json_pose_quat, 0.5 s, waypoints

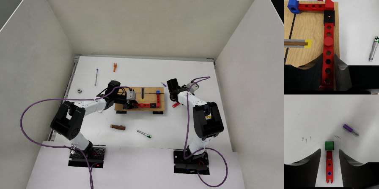R 377 -290 57, 46 -64 -62, -81 -58 -1, 40. L 287 28 96, 3 -93 -37, -100 -4 2, 22. Camera -108 -23 984, 47 2 -88, 5 -100 0
{"right": {"position": [0.377, -0.290, 0.057], "rotation": [0.197, 0.800, -0.414, 0.388], "gripper": 0.040}, "left": {"position": [0.287, 0.028, 0.096], "rotation": [0.396, 0.601, -0.569, 0.397], "gripper": 0.022}}

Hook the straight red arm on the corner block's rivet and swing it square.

{"right": {"position": [0.385, -0.298, 0.033], "rotation": [0.199, 0.800, -0.415, 0.384], "gripper": 0.041}, "left": {"position": [0.290, 0.028, 0.091], "rotation": [0.381, 0.607, -0.570, 0.400], "gripper": 0.018}}
